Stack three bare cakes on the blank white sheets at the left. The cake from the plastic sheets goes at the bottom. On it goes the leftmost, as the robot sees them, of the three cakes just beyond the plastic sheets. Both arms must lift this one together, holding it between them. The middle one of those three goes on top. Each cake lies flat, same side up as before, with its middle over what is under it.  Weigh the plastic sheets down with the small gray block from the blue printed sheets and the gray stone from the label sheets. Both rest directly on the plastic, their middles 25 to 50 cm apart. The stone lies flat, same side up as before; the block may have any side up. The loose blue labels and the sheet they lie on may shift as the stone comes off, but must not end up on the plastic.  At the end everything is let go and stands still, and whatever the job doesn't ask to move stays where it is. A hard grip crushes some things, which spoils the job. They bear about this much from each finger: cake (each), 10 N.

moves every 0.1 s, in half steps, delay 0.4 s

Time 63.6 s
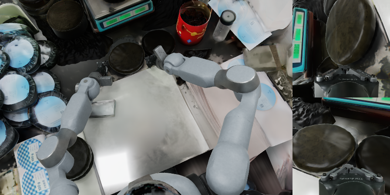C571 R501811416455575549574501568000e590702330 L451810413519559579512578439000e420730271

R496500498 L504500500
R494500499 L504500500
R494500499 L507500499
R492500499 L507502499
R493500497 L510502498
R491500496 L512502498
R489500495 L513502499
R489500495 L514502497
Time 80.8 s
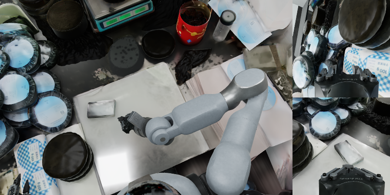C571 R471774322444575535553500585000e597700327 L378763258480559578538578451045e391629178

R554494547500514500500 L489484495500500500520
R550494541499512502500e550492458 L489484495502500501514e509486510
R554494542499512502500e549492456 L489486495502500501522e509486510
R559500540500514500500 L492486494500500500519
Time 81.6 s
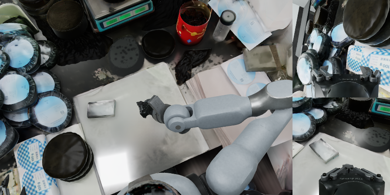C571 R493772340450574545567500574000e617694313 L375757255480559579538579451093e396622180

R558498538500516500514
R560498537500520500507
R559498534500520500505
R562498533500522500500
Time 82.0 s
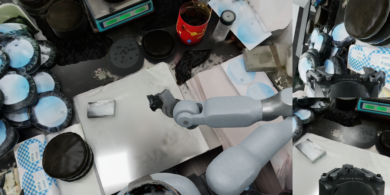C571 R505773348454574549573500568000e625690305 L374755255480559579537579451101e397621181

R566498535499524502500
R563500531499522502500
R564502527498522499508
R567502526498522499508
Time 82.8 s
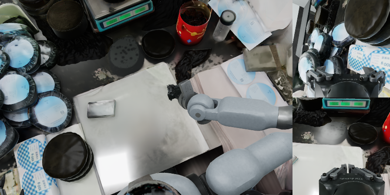C571 R530773361470575559590501544008e633684293 L374755255480559579538579451101e397621181

R567504522500522500506
R571504522498522499505
R569504521498522499500
R569500523500522500506
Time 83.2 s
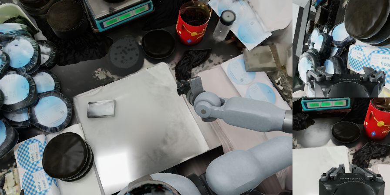C571 R544773366481575563596502527017e636682287 L374755255480559579538579451101e397621181

R570500524500524500505
R568500525500524500500
R568500525500522500506
R571498526500522500505
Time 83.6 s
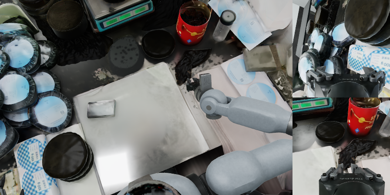C571 R557774370490576564599501514022e638681283 L374755255480559579538579451101e397621181

R570498524500522500500e502484494
R568498525502522501506e501484498
R572506520501524498506
R570506519498522499500
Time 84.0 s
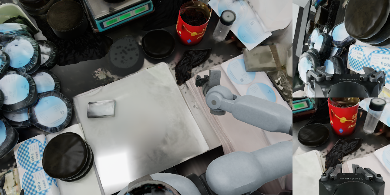C571 R572775374501577564600502496030e639679280 L374755255480559579538579451101e397621181

R567504522498522499506
R572500524500524500505
R568500525500522500500
R568500525500522500506
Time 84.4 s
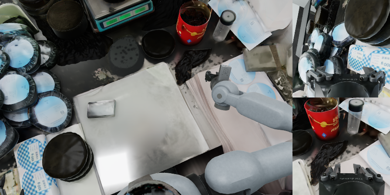C571 R586775378511577563598502480036e639677279 L374755255480559579538579451101e397621181

R571500526500524500505
R566500524500522500500
R565500526500522500506
R567502526500524500505
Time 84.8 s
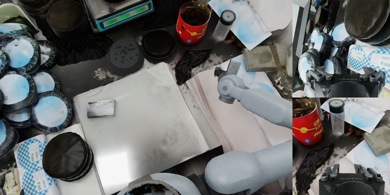C571 R598776382520577560594501467041e639677279 L374755255480559579538579451101e397621181

R564502527503522499500
R564504529502522501500
R566508528501524503500
R564504527501522503500
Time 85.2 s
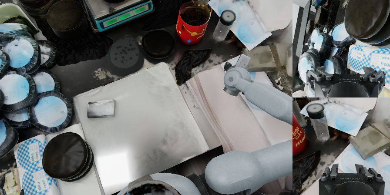C571 R612776386530578555588501452048e639678280 L374755255480559579538579451101e397621181

R564506527503522503500
R565508532504524506500
R562510533504522506500
R562510533504522506500
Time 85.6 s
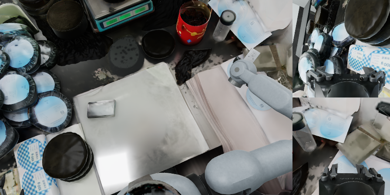C571 R625777391538578550579502438050e638680283 L374755255480559579538579451101e397621181

R562512533504524506500
R558510533505522504500
R534506523503514503500
R527504518503510503500
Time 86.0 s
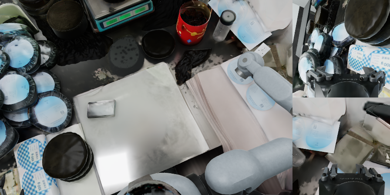C571 R640780396543579544566506425050e636682287 L374755255480559579538579451101e397621181

R525506517503510503500
R528506516503510503500e493522510
R520504515501508503500e494522508
R518508508499508502500
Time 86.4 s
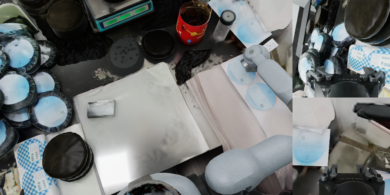C571 R648782400546579541557509419050e635685290 L374755255480559579538579451101e397621181

R512508507502506501500
R510506507502504501500
R508506506499504502500
R507506505
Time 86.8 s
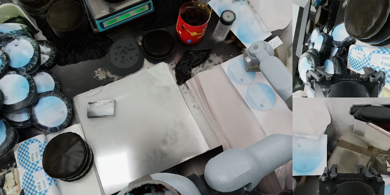C571 R653782403547579539552511415050e634688292 L374755255480559579538579451101e397621181

R506504507501504503500
R506502507
R501500507
R496500505
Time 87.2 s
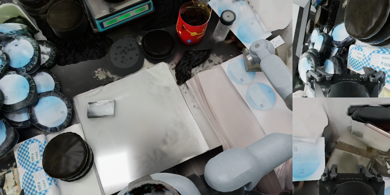C571 R656783404548580537549512414050e633689293 L374755255480559579538579451101e397621181

R494500504
R494500504
R494500504
R497502503
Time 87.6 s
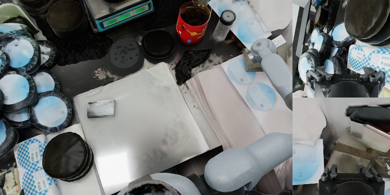C571 R657783405548580537547512413050e632690294 L374755255480559579538579451101e397621181

hold
hold
hold
R525506513
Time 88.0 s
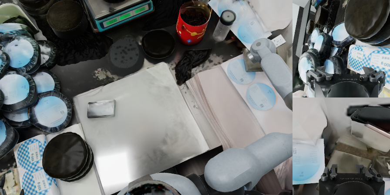C571 R657783405547580537547512413050e632690294 L374755255480559579538579451101e397621181

R547512529502500501500
R566514535
R568514535503500499500
R564514534
R565514532503502499500
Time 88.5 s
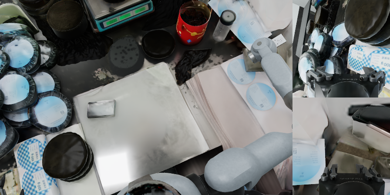C571 R659785407546580538548513413050e631691295 L374755255480559579538579451101e397621181

R551522524
R538530514
R522538505
R514542502
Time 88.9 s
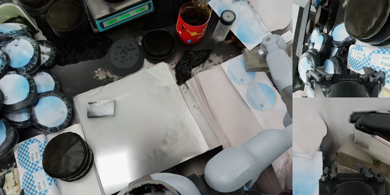C571 R672788416546579540549515414050e627696301 L374755255480559579538579451101e397621181

R506538496
R499530491e495520496
R488516488e509510484
R478508484
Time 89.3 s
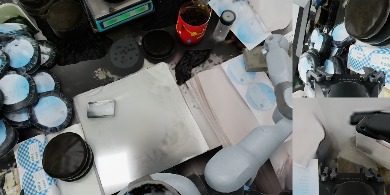C571 R676794418546579540549516414050e622701306 L374755255480559579538579451101e397621181

R470504485
R464508487
R458512486
R452514486498494504500
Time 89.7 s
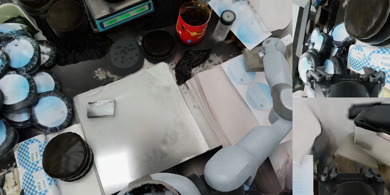C571 R676798417547579540548515413050e621704306 L374755255480559579538579451101e397621181

R445518485496494505500
R444520483496494505500
R442524484496494505500
R441526481494494504500
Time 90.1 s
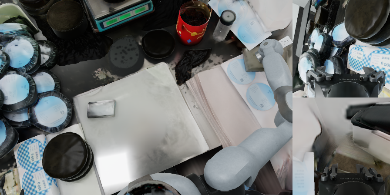C571 R673796415549577540547516413050e625701302 L374755255480559579538579451101e397621181

R439528480494496504500
R437528480493494506500
R452522484494494504500
R455526483494496504500
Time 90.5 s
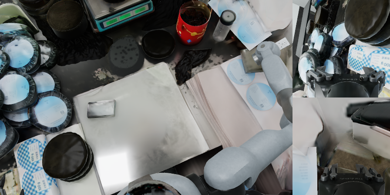C571 R669795413549577541547517413050e627699300 L374755255480559579538579451101e397621181

R461528485494496504500
R463528489494496504500
R473524493495496507500
R480520496495494507500
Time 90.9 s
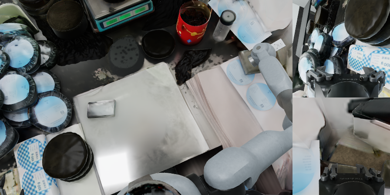C571 R664795411549577541547516413050e628698298 L374755255480559579538579451101e397621181

R491510501494494504500
R506498502495496502500
R503484497
R502472490
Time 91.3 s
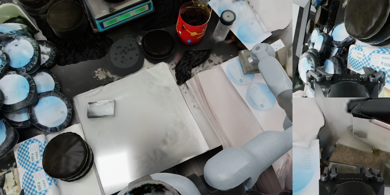C571 R664795411548578541548516414050e629697298 L374755255480559579538579451101e397621181

R492474483496504498500
R486484483493508497500
R479494489494506498500e497512501
R482498492494504498500
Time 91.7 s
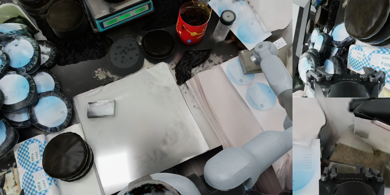C571 R664793410546579540549515414050e629697298 L374755255480559579538579451101e397621181

R486504487494504498500
R487504490494504498500
R488502493494504498500
R489502495
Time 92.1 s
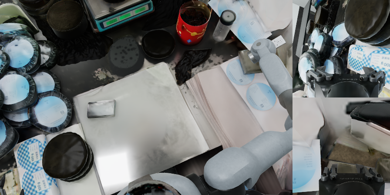C571 R661790407549580535546511412050e629696297 L374755255480559579538579451101e397621181

R492500492496504498500
R495500491494504498500
R494500498
hold
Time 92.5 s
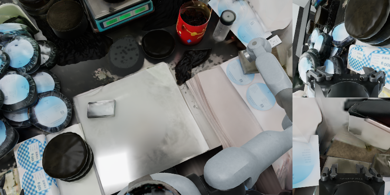C571 R659791405551581531543507410050e628698298 L374755255480559579538579451101e397621181

hold
hold
R475496498498502499491
R444490498498502499491
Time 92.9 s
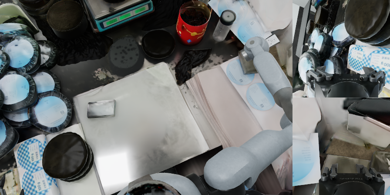C571 R657791404552581528542504409050e627699299 L374755255480559579538579451101e397621181

R420492505498500499480
R421490507498500499485
R429494520498500499480
R437494530500500500487
R445500542499500502484
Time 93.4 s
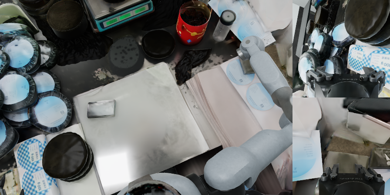C571 R652790403553581526540503408041e626699301 L374755255480559579538579451101e397621181

R455500550500500500490
R459502556500500500490
R459504556499500502494
R476514542500502500491
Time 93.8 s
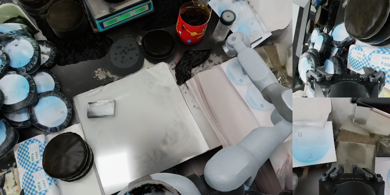C571 R638789408554581525540501408018e621703306 L374755255480559579538579451101e397621181

R490522528
R504532515
R509536508
R512532498
